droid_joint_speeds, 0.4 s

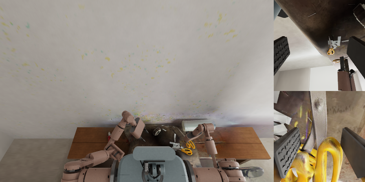R joints -79 65 89 -99 28 103 -16, 403 -413 82, 9 4 -100, 37 -93 0, 53. L joints -117 -113 123 -85 -29 107 -119, 384 8 223, -20 -49 -85, 93 -38 0, 77. Camera -114 49 1408, 66 2 -75, 0 -100 -3

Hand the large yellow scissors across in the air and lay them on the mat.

[0.08, -0.03, -0.08, -0.09, 0.06, 0.12, 0.13, 0.44, 0.00, 0.00, 0.00, 0.00, 0.00, 0.00, 0.00, 0.06]
